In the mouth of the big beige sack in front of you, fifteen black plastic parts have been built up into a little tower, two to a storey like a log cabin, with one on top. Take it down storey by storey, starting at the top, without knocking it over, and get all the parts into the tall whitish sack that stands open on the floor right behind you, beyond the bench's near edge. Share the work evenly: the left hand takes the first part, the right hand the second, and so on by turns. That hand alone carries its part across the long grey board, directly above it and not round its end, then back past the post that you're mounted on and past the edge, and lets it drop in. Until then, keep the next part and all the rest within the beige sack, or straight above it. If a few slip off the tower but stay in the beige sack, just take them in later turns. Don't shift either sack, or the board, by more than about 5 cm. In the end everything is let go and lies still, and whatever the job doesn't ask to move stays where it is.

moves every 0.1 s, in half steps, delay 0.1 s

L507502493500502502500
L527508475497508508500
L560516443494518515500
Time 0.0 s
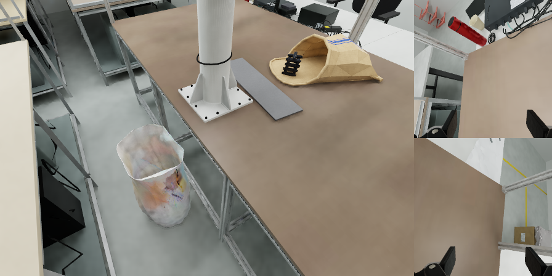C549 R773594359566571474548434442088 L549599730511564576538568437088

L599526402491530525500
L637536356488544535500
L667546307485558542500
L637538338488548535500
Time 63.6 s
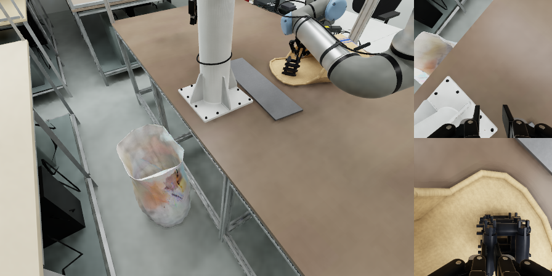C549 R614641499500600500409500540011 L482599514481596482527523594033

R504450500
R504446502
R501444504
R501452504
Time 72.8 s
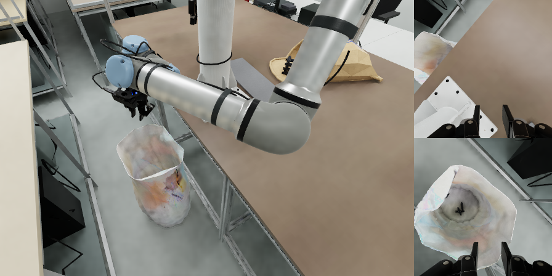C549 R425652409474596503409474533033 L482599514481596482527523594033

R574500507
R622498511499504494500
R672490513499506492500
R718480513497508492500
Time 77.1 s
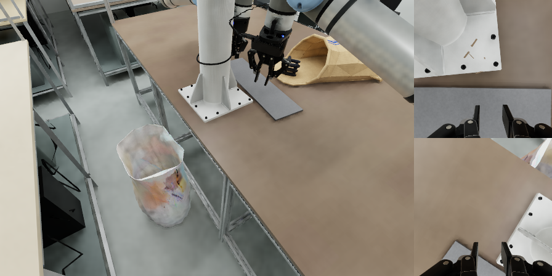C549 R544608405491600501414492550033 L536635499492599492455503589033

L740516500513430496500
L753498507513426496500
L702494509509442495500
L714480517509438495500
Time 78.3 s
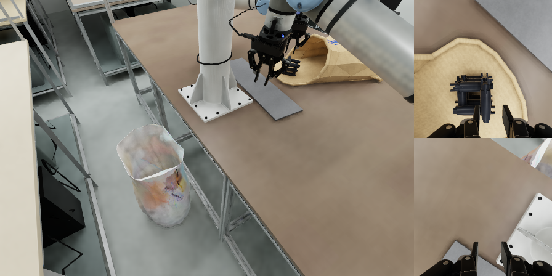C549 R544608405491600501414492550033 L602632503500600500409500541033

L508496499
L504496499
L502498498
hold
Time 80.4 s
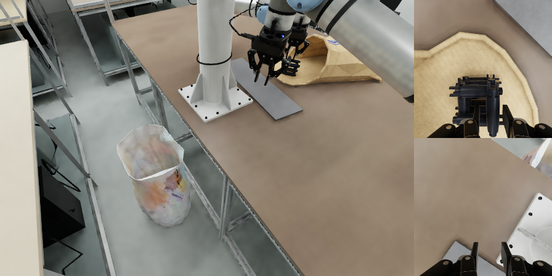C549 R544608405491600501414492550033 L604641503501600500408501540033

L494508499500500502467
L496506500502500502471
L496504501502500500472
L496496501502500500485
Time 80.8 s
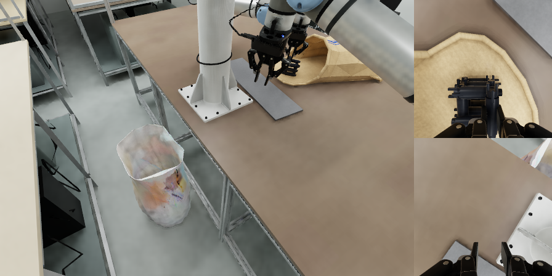C549 R544608405491600501414492550033 L604642503500600500408500540014

L498488502500500500488
L498476500500500500488
L498464500500500500488
L500454500
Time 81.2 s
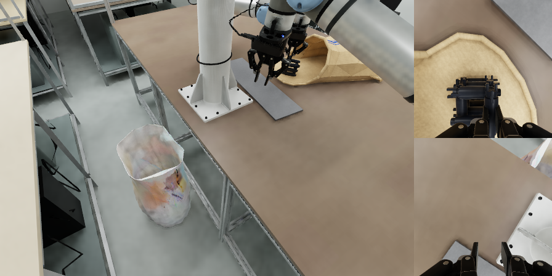C549 R544608405491600501414492550033 L603641503500600500408500540012

L502448502
L504444500
L506442501
L506452501
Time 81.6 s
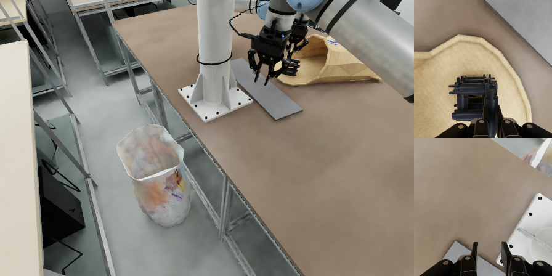C549 R544608405491600501414492550033 L603636503499600500408499540012

L506464501
L506476501
L504484500
L504488500
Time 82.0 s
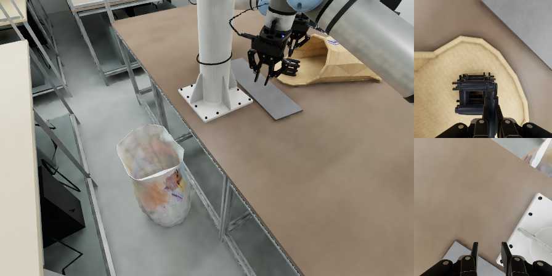C549 R544608405491600501414492550033 L603632503499600500408499540012

L504492500
L504494500
hold
hold
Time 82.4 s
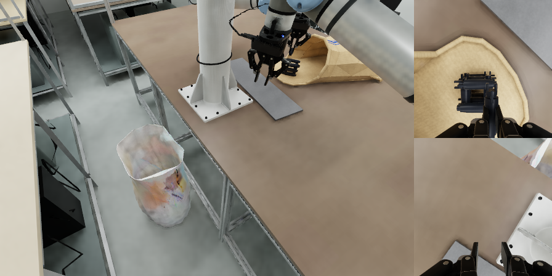C549 R544608405491600501414492550033 L603631503500600500408500540012

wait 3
L490506497500502500490
L463514491498510502490
L421526486498522504490
L368538477495538505490
L314544473493554505490
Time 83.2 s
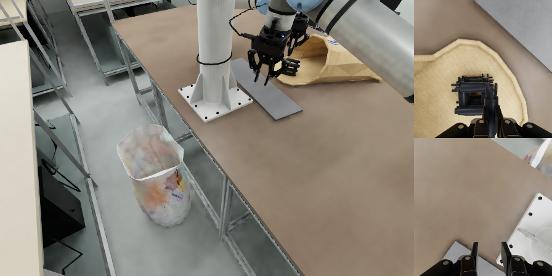C549 R544608405491600501414492550033 L600632502500600499410500543012

L264542472491568507490
L303532479491556505490
L272522484489564507490
L245504490487572506490
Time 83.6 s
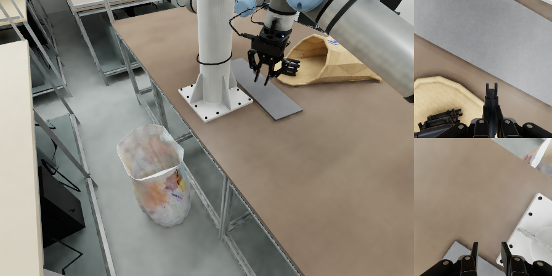C549 R544608405491600501414492550033 L577636499497600497423500563012

L291500494489560505490
L258480502487570504490
L239458512485578504490
L289460512487564504490
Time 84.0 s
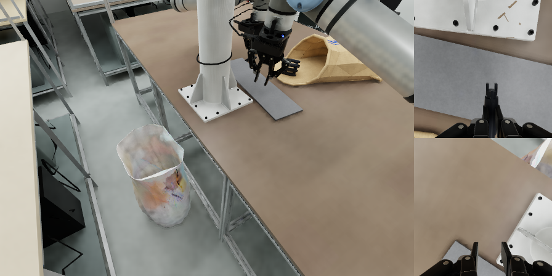C549 R544608405491600501414492550033 L550637498494600493442502582012

L267438523485572504490
L262414535483578504490
L310426533486562502490
L305404542484568502490
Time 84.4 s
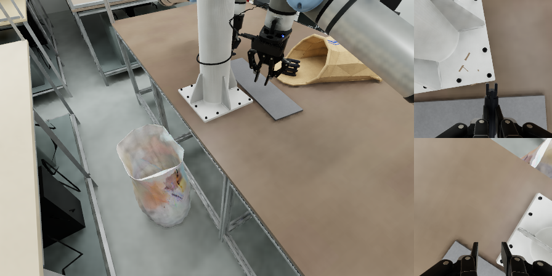C549 R544608405491600501414492550033 L522630500489599489469507595012

L312386551482570502490
L315368558480574501490
L329360563478574501490
L353364560480568500490
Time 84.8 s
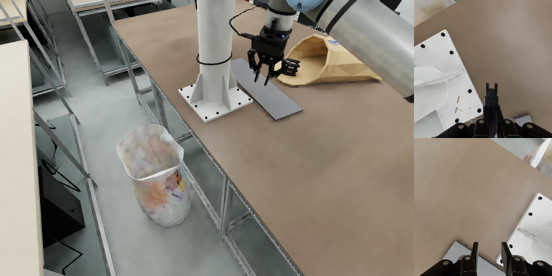C549 R544608405491600501414492550033 L499617506485598486498514599012

L387380552482556500490
L420408540488542499490
L450440528492528499490
L472466517496516500490
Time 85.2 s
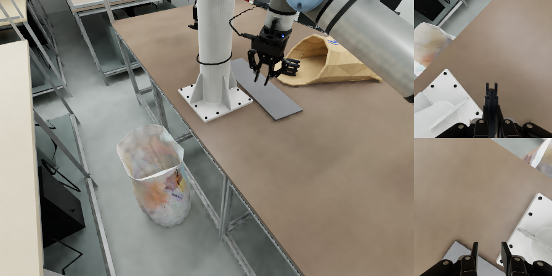C549 R544608405491600501414492550033 L484603512481597482522522595012

L485482510498508500490
L491492505
L494496503
L496498501
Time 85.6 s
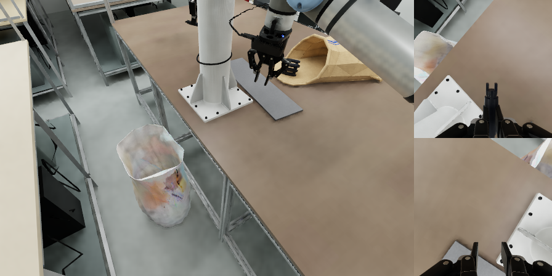C549 R544608405491600501414492550033 L482600513481596482526523594012

hold
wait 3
L499510492
L496534469
L490568436500504500490
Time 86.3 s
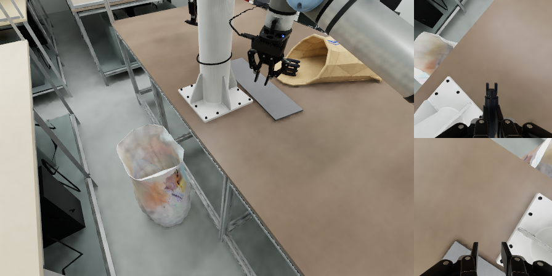C549 R544608405491600501414492550033 L481599513481596482527523594012

L479610391500506498490
L461646346500508496490
L438674301499510496490
L444642334499508496490
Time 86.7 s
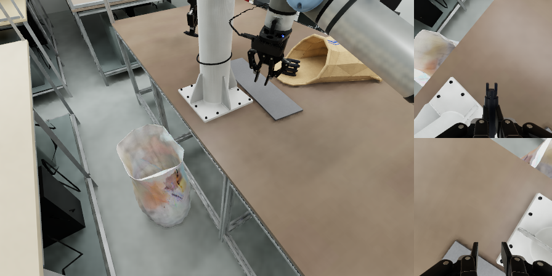C549 R544608405491600501414492550033 L479611502481597482529523593012

L422650305499508496490
L395652277499510494490
L410618317499508496490
L381622288497508494490
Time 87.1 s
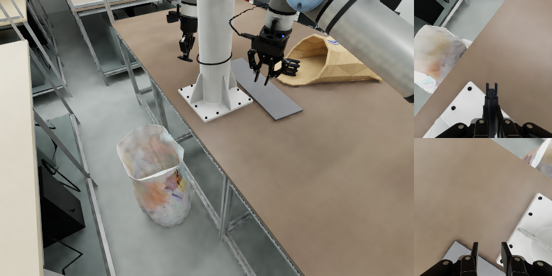C549 R544608405491600501414492550033 L470630479482597483533523592012

L407584343497506496490
L376588313497506496490
L347584291495508495490
L372564329495506495490
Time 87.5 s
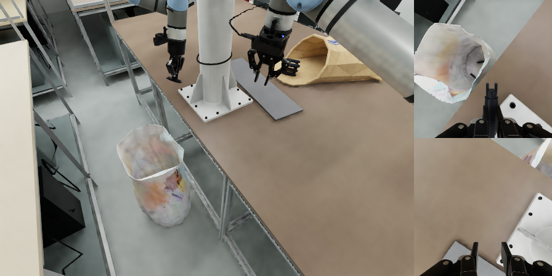C549 R544608405491600501414492550033 L457642457484597482536523590012

L350558314495506495490
L339544317495506495490
L333534318493506495490
L343522337495506495490
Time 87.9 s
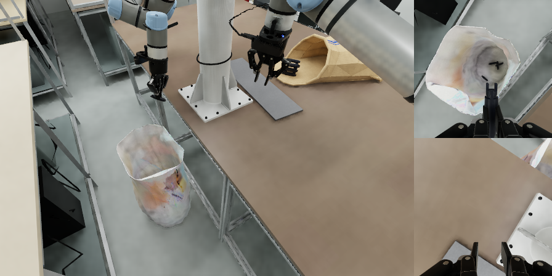C549 R544608405491600501414492550033 L440650435485597480539524589012

L377512374495504495490
L416506417
L452502450
L475500473
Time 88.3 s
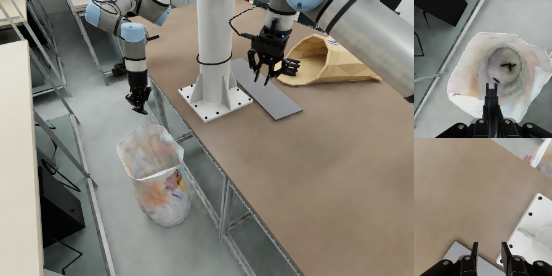C549 R544608405491600501414492550033 L424652419486597478541525587012

L488500486
L495500491
L499500496
hold
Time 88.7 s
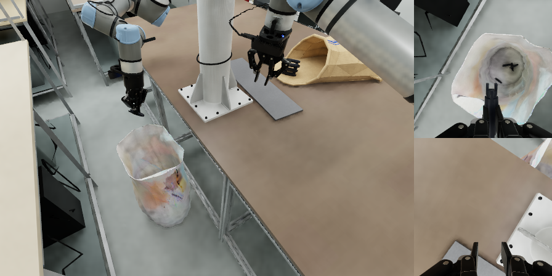C549 R544608405491600501414492550033 L422652416487597478542526587012

hold
hold
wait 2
L500500500500500500521
L500500500500500500521
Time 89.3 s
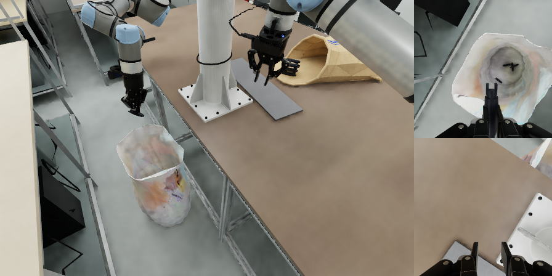C549 R544608405491600501414492550033 L422652416487597478542526587012

L500500500500500500521
L500500500500500500521
L500500500500500500514
hold
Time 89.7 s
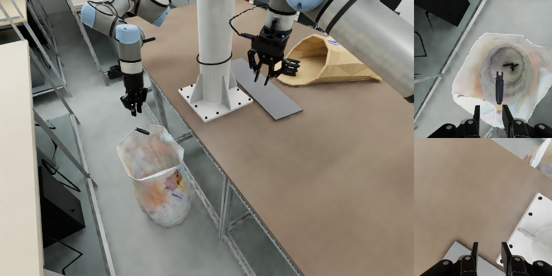C549 R544608405491600501414492550033 L422652416487597478542526587032

hold
hold
hold
L511498509500502500500
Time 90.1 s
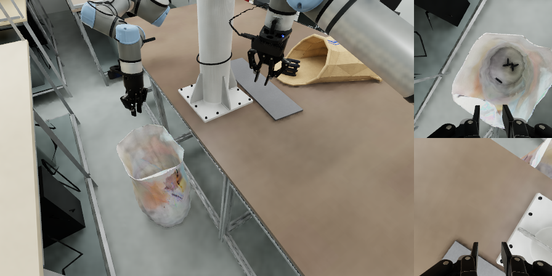C549 R544608405491600501414492550033 L422652416487597478542526587033

L538498533502506500500
L578494572502512500500
L624488620504520499500
L664472670504526499500
